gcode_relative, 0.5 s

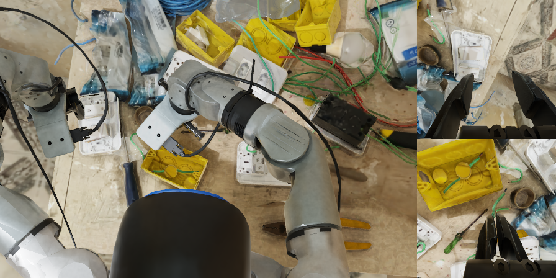R 297 66 64, -6 20 -98, 60 79 12, 3. L 280 260 93, -1 0 -100, -35 94 0, 50. Camera 17 -15 883, 30 2 -95, 7 -100 0

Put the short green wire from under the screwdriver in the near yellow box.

T1 G91 G1 X0.4 Y-0.2 Z0.6 A0.0 B0.0 C0.0 S0.0
T2 G91 G1 X0.0 Y0.0 Z0.0 A0.0 B0.0 C0.0 S49.9
